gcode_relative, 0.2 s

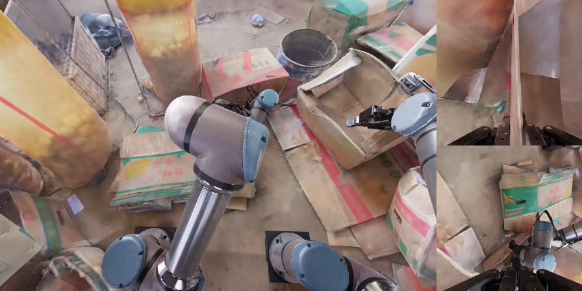R 381 -384 485, 32 52 -79, 2 83 56, 0. L 657 -134 110, 37 13 -92, 87 31 39, 16. Camera 82 0 945, 42 3 -91, 3 -100 -1

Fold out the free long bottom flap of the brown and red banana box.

T1 G91 G1 X0.0 Y0.0 Z0.0 A0.0 B0.0 C0.0 S0.0
T2 G91 G1 X0.0 Y0.0 Z0.0 A0.0 B0.0 C0.0 S0.0
